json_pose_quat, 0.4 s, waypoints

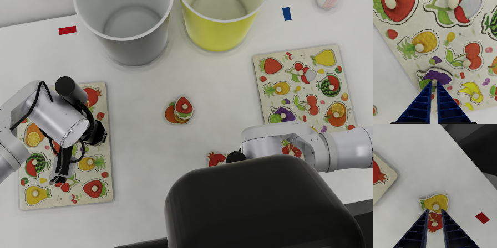R 185 -111 39, -3 -2 -100, -69 72 1, 25. L 355 219 31, 1 -1 -100, 44 90 -1, 11. Camera 104 31 1112, 21 -4 -98, -20 -98 0
{"right": {"position": [0.185, -0.111, 0.039], "rotation": [0.020, 0.373, -0.928, 0.005], "gripper": 0.025}, "left": {"position": [0.355, 0.219, 0.031], "rotation": [0.005, 0.227, 0.974, -0.006], "gripper": 0.011}}

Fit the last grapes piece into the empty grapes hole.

{"right": {"position": [0.186, -0.109, 0.034], "rotation": [0.026, 0.377, -0.926, 0.007]}, "left": {"position": [0.356, 0.219, 0.030], "gripper": 0.000}}
